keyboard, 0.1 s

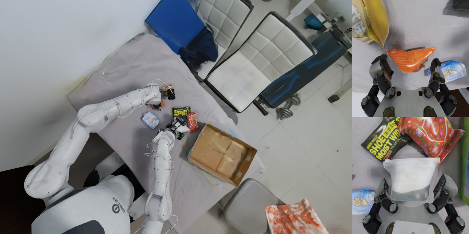R 4 1115 18, 32 89 32, 73 -1 -69, 120. L -133 1127 198, 0 100 0, 17 0 -98, 101. Camera 1146, -1 100 8, 100 1 0

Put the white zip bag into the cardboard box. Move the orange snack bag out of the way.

R> a1 f2 L> d1 f2 s1 x1
